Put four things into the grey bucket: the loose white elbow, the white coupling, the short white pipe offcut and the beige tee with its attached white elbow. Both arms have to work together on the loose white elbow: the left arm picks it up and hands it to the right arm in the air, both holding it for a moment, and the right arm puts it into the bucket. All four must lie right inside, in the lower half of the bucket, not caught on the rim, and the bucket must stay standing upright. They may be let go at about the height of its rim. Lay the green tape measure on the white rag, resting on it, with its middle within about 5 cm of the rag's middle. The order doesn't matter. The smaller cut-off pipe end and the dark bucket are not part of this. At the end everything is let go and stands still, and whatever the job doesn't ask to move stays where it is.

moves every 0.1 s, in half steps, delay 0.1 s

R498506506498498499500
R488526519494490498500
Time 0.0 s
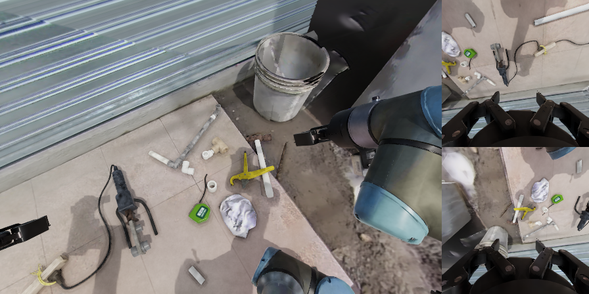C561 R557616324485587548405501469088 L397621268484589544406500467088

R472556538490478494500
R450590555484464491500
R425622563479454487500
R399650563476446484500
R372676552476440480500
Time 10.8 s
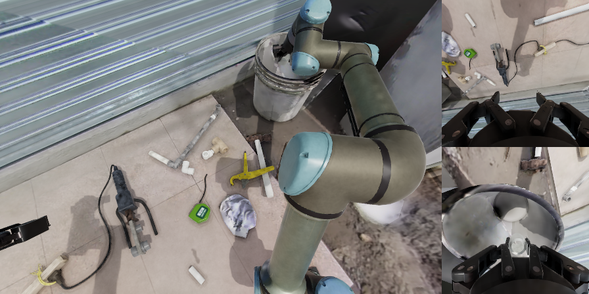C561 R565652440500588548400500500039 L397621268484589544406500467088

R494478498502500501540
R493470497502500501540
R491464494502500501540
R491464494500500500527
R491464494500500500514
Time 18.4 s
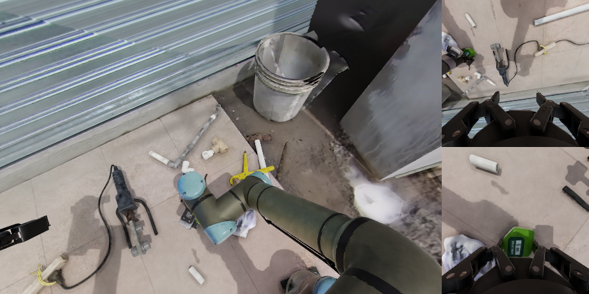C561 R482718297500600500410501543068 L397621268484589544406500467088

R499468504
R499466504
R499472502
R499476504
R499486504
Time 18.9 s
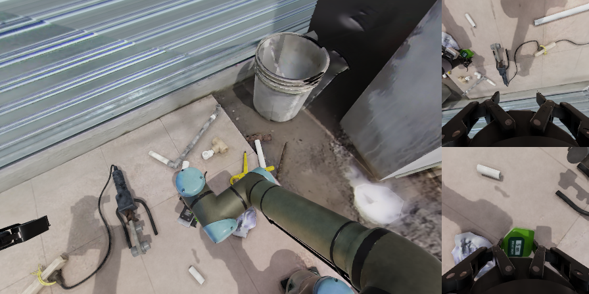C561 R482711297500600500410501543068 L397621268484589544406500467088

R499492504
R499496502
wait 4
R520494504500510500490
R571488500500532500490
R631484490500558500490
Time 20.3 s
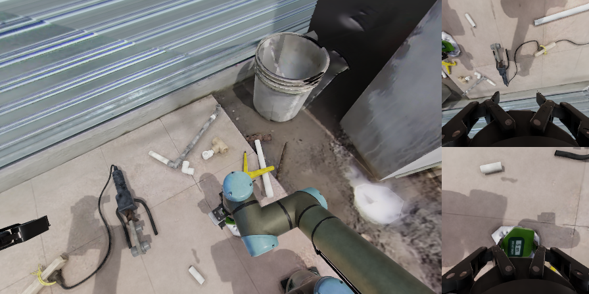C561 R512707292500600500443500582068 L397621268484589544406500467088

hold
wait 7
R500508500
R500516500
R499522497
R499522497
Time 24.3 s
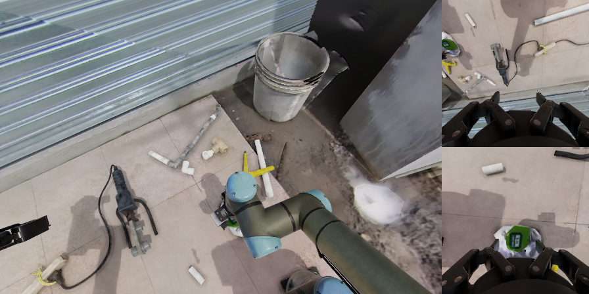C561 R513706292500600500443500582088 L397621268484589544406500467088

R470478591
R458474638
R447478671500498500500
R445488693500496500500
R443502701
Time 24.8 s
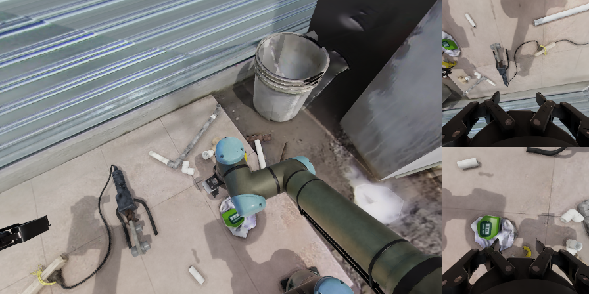C561 R505701319499600500443500582088 L397621268484589544406500467088

R449516699498496499500
R455528684
R464536660
R473536621501498498500
R485526576
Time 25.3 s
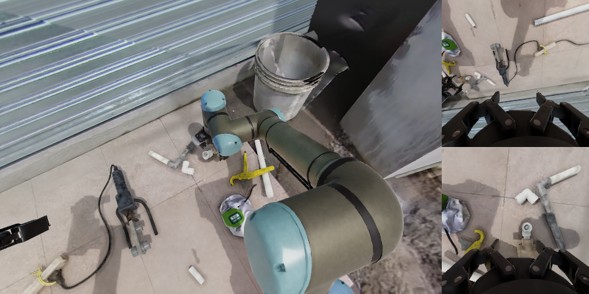C561 R494706360500600500441500581088 L397621268484589544406500467088

R494514532
R500504506
R501502498
hold
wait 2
R499510497500496500475
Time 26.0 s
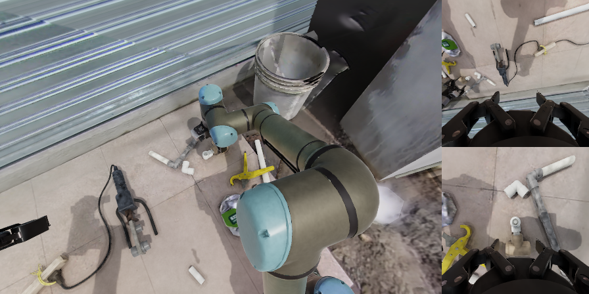C561 R493708367500600500440500580088 L397621268484589544406500467088

R498520499499492502475
R498528499499488502477
R499530497497488501494
R501528498498492499500
R501528498
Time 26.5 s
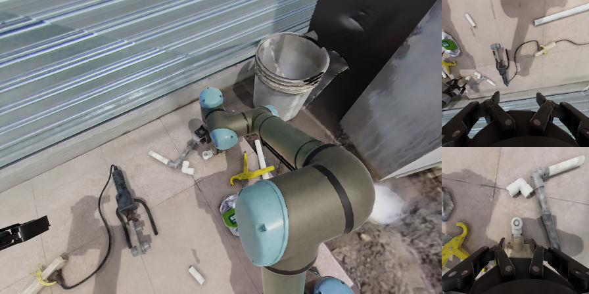C561 R493712367500600500435500576063 L397621268484589544406500467088

R500528500
R500528500
R500526500
R501524498
R501518498
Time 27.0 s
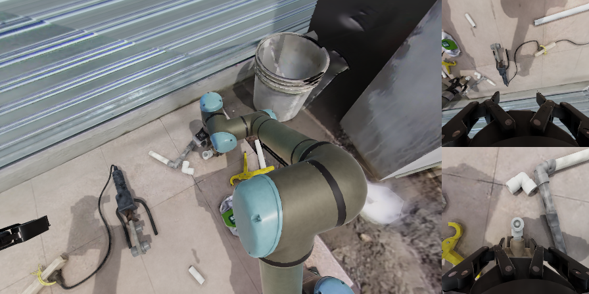C561 R493718367500600499435500576063 L397621268484589544406500467088

R501514498
R500508500500500500460
R500504500500500500460
R500502500500500500460
R500502500500500500460
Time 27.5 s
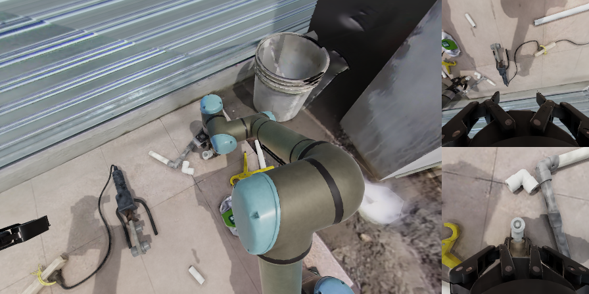C561 R493720367500600499435500576040 L397621268484589544406500467088

R500498500500500500465
R500496500500500500465
R501486498500500500465
R500474500
R499466502
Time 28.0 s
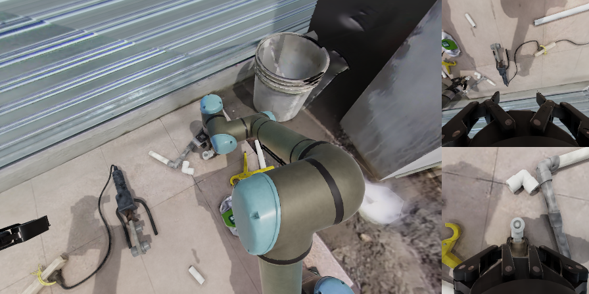C561 R493719366500600499435501576035 L397621268484589544406500467088

R499464504
R499464502
R499464504
R499468504
R499474504
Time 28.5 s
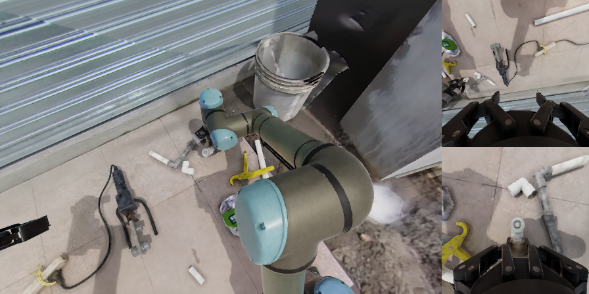C561 R493712366500600499435501576035 L397621268484589544406500467088

R499484502
R499490502
R499494502
R499494502
R499494502
R499496502
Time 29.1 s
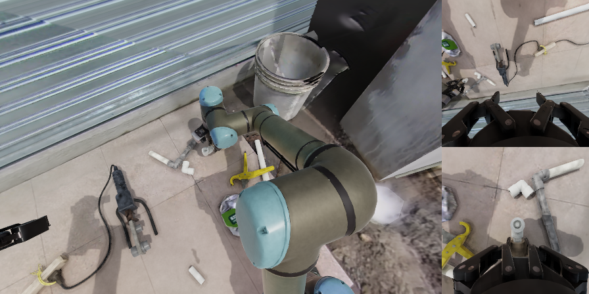C561 R493710367500600499435500576035 L397621268484589544406500467088

hold
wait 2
R502492512
R508468540506496502490
R519436583509492504490
R535402622516488504490
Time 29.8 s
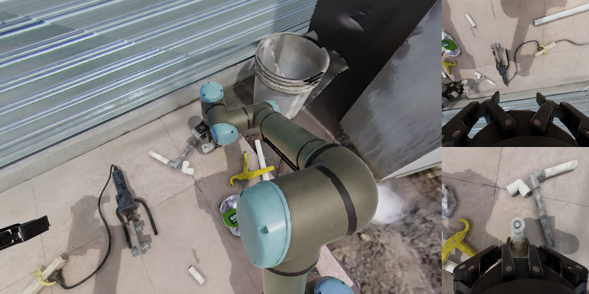C561 R494706371499600501434498575035 L397621268484589544406500467088

R551366652520484504490
R572340664523482503490
R592316668525480501490
R611296660529478498490
R625286645530478495490
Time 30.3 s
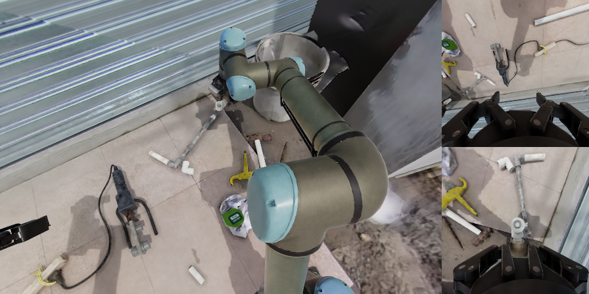C561 R509670406495598519424484564035 L397621268484589544406500467088

R634282622529478492490
R638288598528480490490
R633302572527482487490
R623324549523484485490
R604356531518488488490
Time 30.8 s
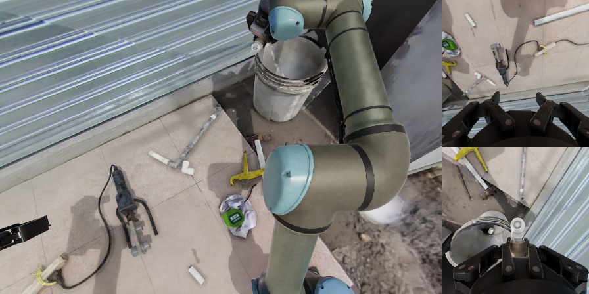C561 R538621430498591540414478546035 L397621268484589544406500467088

R580392517513490490490
R548438508509494495490
R522478504
R506500502
hold
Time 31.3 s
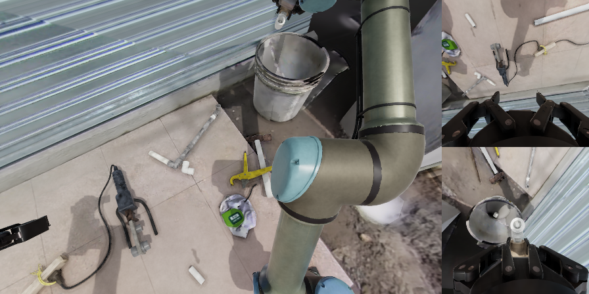C561 R552602433500588548410479539035 L397621268484589544406500467088

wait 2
R504514506
R514550519
R528598533
R541642538
R549668534
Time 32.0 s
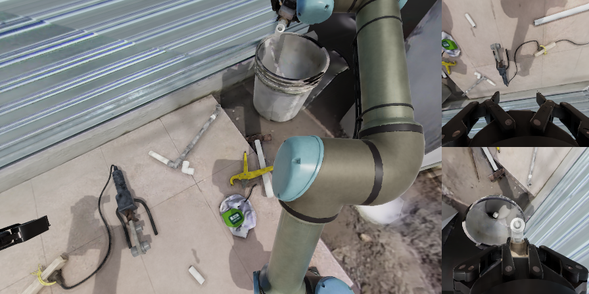C561 R555614437500588548410479539035 L397621268484589544406500467088

R549676522
R545666507
R536640495
R525592493
R510540496
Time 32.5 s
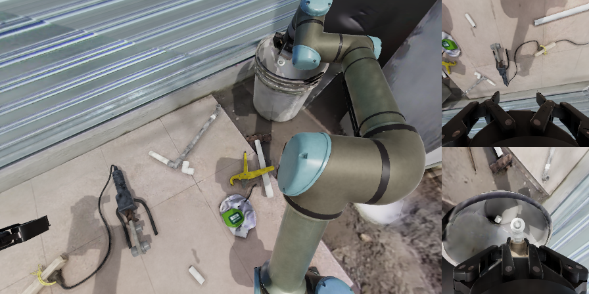C561 R565649440500588548410479539035 L397621268484589544406500467088

R503510499
hold
hold
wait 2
R498490499500500500522
R494480498500500500522
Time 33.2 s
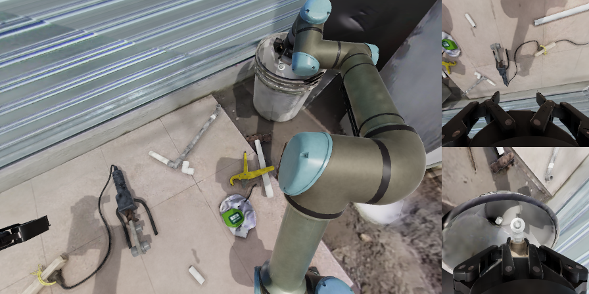C561 R565652440500588548410479539035 L397621268484589544406500467088

R493472497500500500522
R491470496500500500514
R493470497
R491470496
R491470496
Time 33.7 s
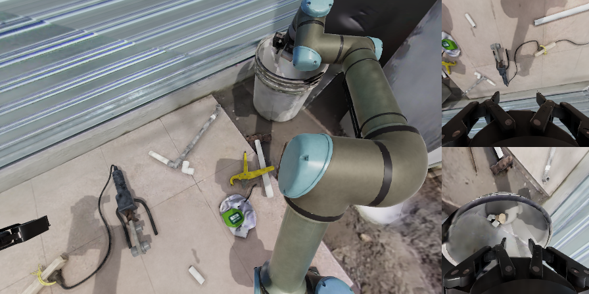C561 R564647439500588548410479539057 L397621268484589544406500467088

R491470496
R493470497
R493472497
R491472496
R491470496
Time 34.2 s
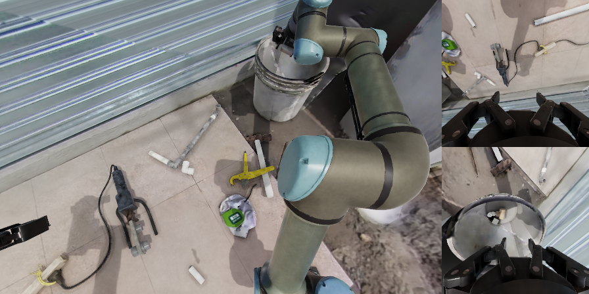C561 R563641438500588548410479539057 L397621268484589544406500467088

R491470496
R493470497
R494482498
R496490499
hold
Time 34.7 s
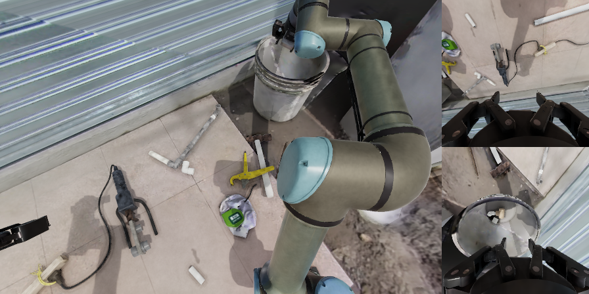C561 R561635437500588548410479539057 L397621268484589544406500467088

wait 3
R487504495
R450514480496492499500
R395530456494484500500
R341548424490474498500
R299564390488468497500
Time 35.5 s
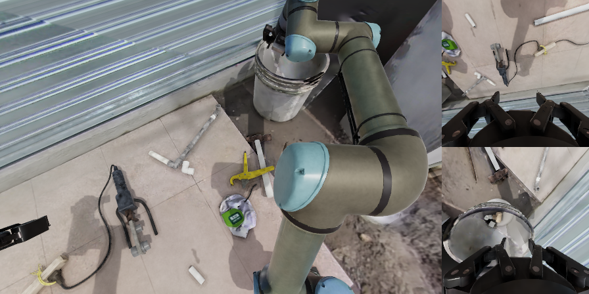C561 R549638432498589545408480534057 L397621268484589544406500467088

R268576352486462497500
R254588312484456496500
R342558368489470496500
R346566342487468495500
R336580295486462492500
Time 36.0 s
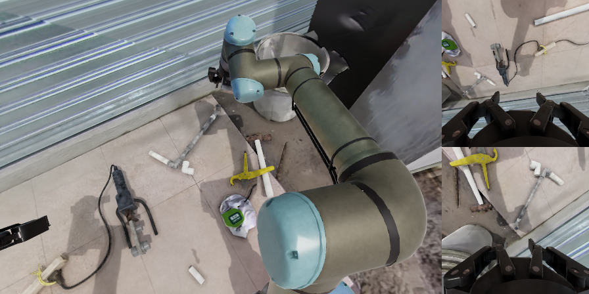C561 R503654400489593534401485509057 L397621268484589544406500467088

R355572313487466495500
R379568301490464494500
R386584257488458491500
R400576281488462491500
R433574279488464491500
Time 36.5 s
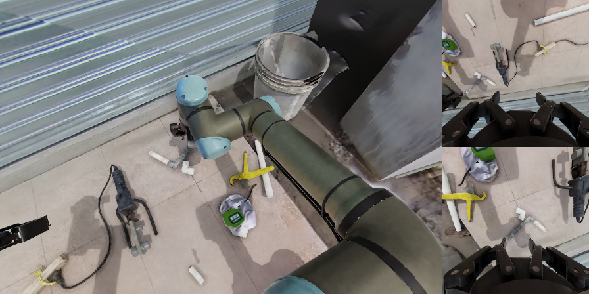C561 R471672350487597520403491480057 L397621268484589544406500467088

R453584251487460489500
R462576276488464491500
R490566294493466491500
R513574279491462490500
R512566302493466491500
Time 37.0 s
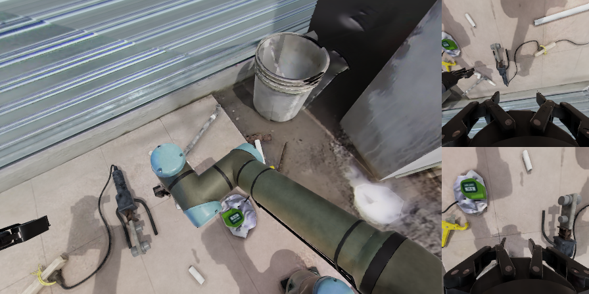C561 R463688301490599509411495455057 L397621268484589544406500467087

R531558331493470491500
R547562329494470489500
R572576287493462486500
R570560336496470490500
R559544384497476492500
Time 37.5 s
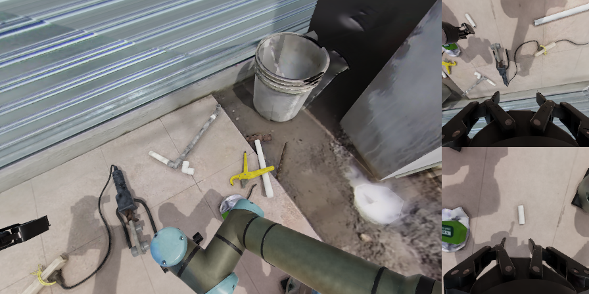C561 R473704257497600501426499432057 L397621268484589544406500467087

R538528431498486495500
R518512471499494497500
R505504493
hold
hold
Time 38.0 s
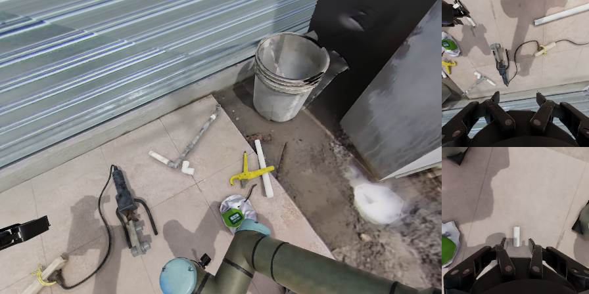C561 R480708244500600500432500427057 L397621268484589544406500467087

hold
R502510501500498500493
R504520501499496502493
R504526500499496502494
R504526500
R503526499
R502528501
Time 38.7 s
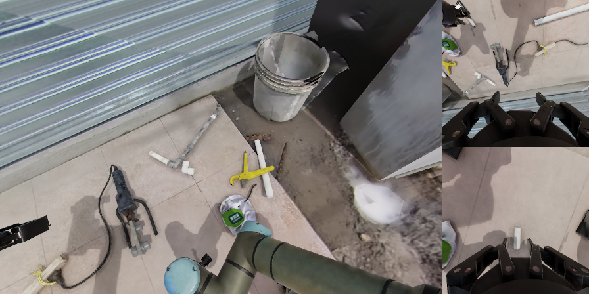C561 R480712245499600500434500425050 L397621268484589544406500467087

R500528500
R500526500
R501524498
R501522498
R501518498
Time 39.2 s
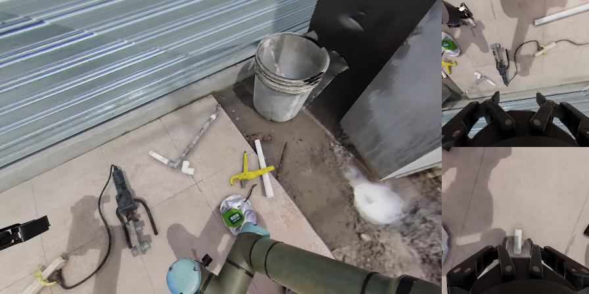C561 R480718245499600500434500425050 L397621268484589544406500467087

R500512500
R501506498500498500460
R500502500500498500460
R501502498500498500460
R500500500500500500469
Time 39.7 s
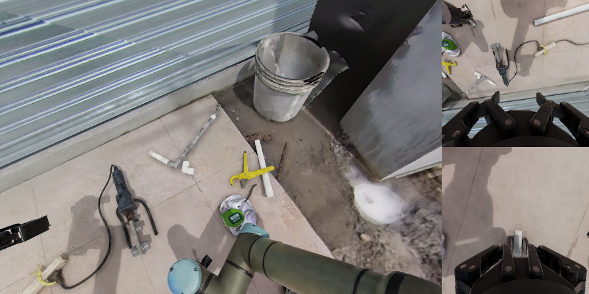C561 R480720245499600500434500425025 L397621268484589544406500467087

R500498500500500500481
R500496500500500500481
R500484500500500500481
R499474502
R497468501
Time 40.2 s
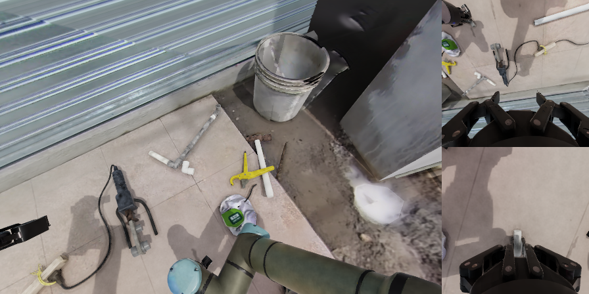C561 R481719244500600500434500425019 L397621268484589544406500467087

R497468501
R497468501
R497468501
R497474501
R497478501
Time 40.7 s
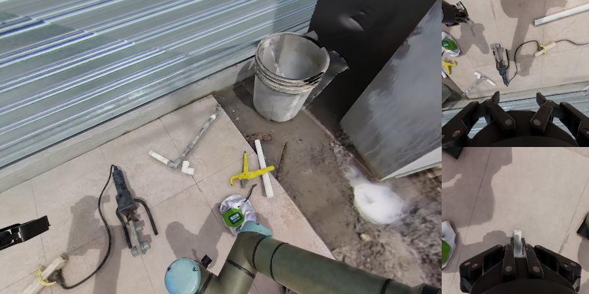C561 R481712244500600500434500425019 L397621268484589544406500467087

R497486501
R497492501
hold
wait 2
R493494512
R474482543501506503490
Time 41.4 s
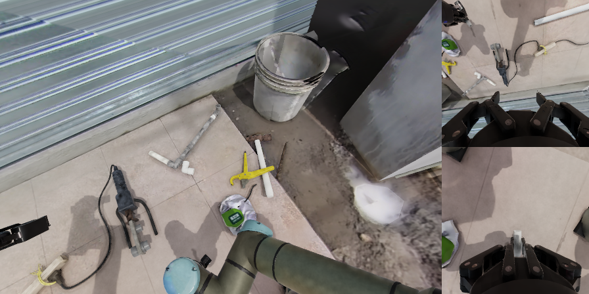C561 R480710245499600500434500425019 L397621268484589544406500467087

R451464595504514506490
R433446648505522509490
R428430704508526512490
R434414752510530513490
R457402797514534514490
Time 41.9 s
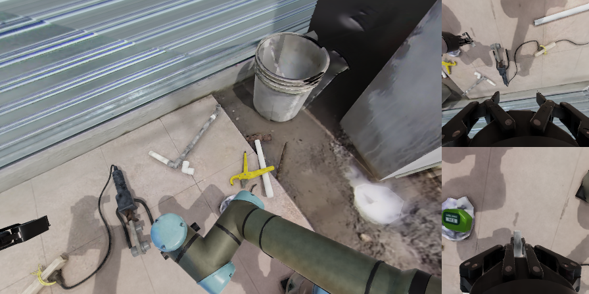C561 R468698275493600505424498435019 L397621268484589544406500467087

R481434699509524510490
R510430719512526509490
R541414764513530510490
R539422737512526507490
R573424733512526507490
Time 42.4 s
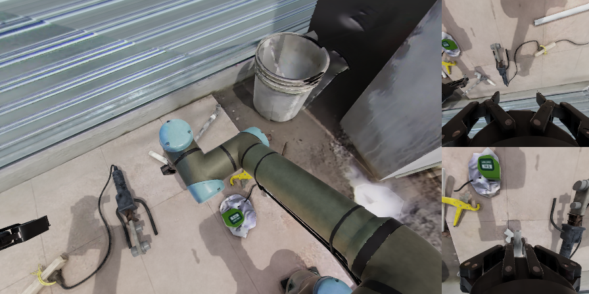C561 R467678333487598518411497454019 L397621268484589544406500467087

R614412759517530507490
R608422732515528506490
R633428708514526503490
R671420714514530501490
R654426693514526501490
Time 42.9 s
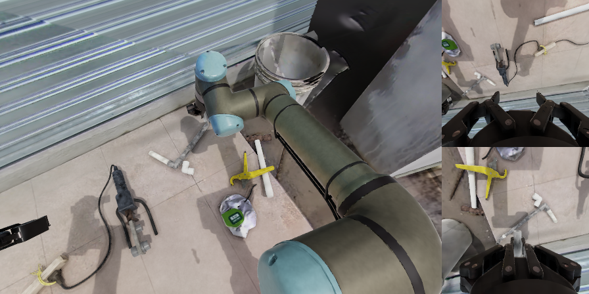C561 R491661383488594531404497473019 L397621268484589544406500467087

R659438658513524501490
R681434650513524499490
R663442632511522500490
R646454597509516499490
R643458583509516499490
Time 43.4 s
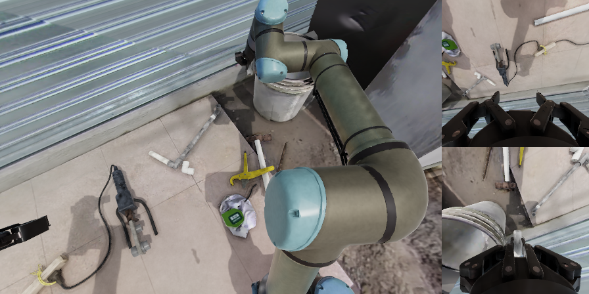C561 R528644419495590543400499491019 L397621268484589544406500467087

R670448593512518498490
R602472551505512498490
R545492522
R511502504
R504504501
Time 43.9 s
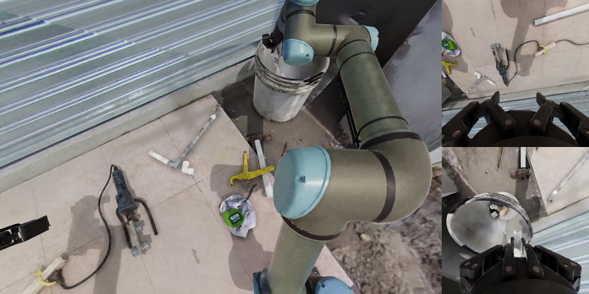C561 R552637432500588548400500500019 L397621268484589544406500467087

R502504501
R502504501
R502504501
R502504501
R502504501
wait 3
R526532517
R577588546
R599612554
R564574534
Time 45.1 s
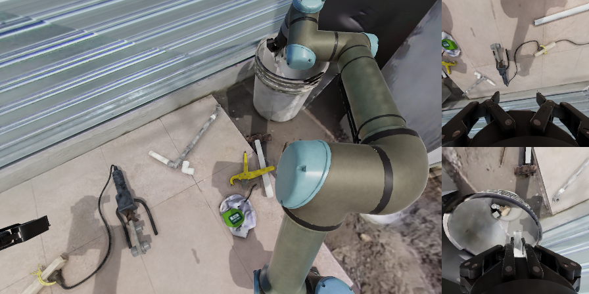C561 R560646437500588548400500501019 L397621268484589544406500467087

R518522509
hold
hold
hold
R496490499500500500537
R493480495500500500537
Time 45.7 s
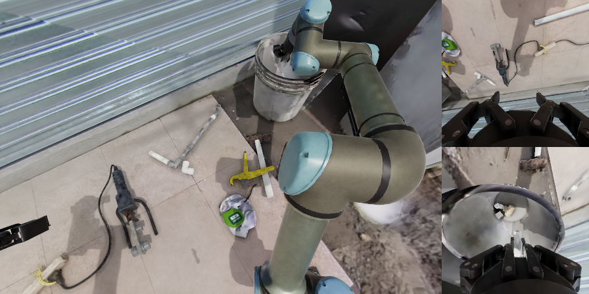C561 R566652440500588547400500501019 L397621268484589544406500467087

R491470494502500501537
R493464495502500501526
R493464495502500501512
R493464495
R492464493
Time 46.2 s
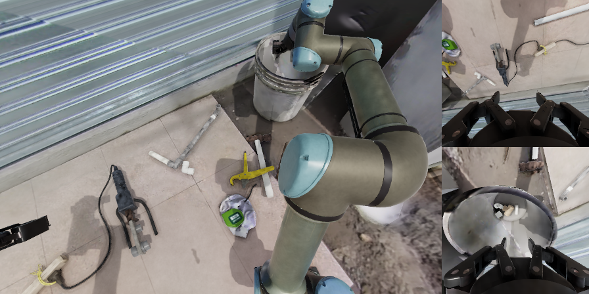C561 R564647439500588547400500501056 L397621268484589544406500467087

R493464495
R493464495
R493464495
R492464493
R492464493
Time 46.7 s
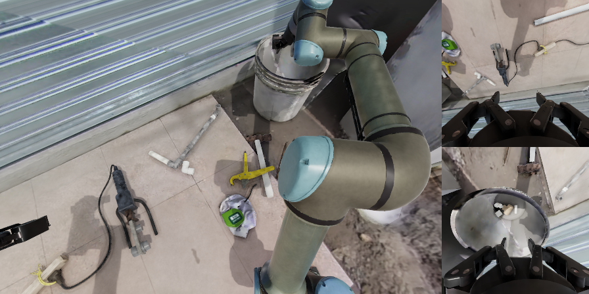C561 R563641437500588547400500501056 L397621268484589544406500467087

R493464495
R493466495
R497476497
R497484497
R500490500
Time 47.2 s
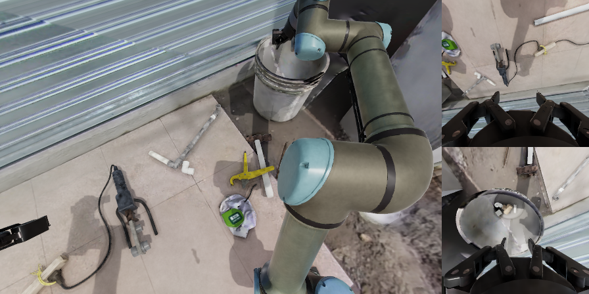C561 R561636436500588547400500501056 L397621268484589544406500467087

R500492500
R500492500
R500494500
R500494500
R500496500
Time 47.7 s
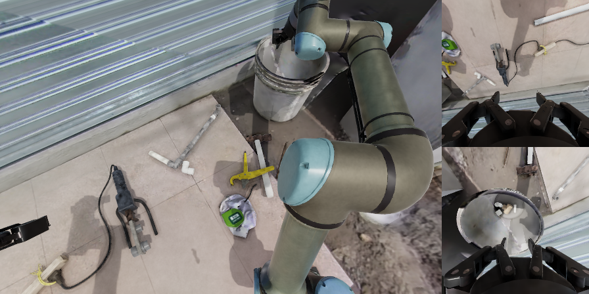C561 R561635436500588548400500501056 L397621268484589544406500467087

hold
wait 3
L502502505
L507506520500496496500
L515512545497490492500
L525520568494484487500
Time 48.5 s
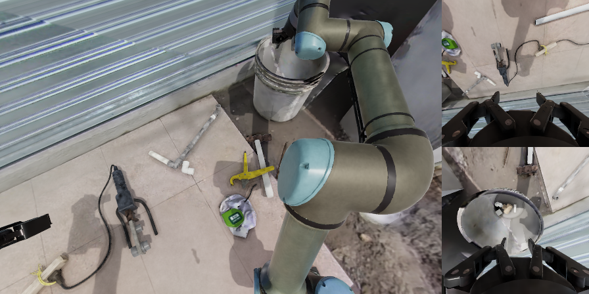C561 R561635436500588548400500501056 L398622270485589543406501465087

L537530590493480484500
L546542607493476480500
L557554622491472479500
L567566630487466478500
L577582636487464478500
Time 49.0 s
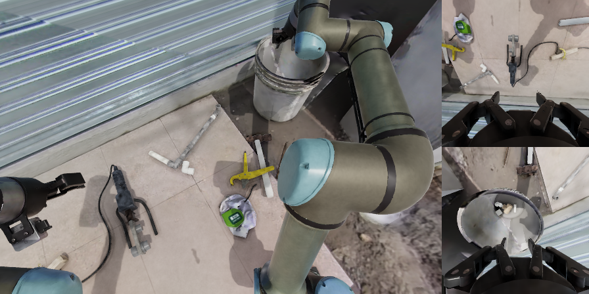C561 R561635436500588548400500501056 L407631292490593535415511448087

L585598637485462479500
L594614637484460481500
L601626631481458482500
L605638619483458484500
L608646608482458486500
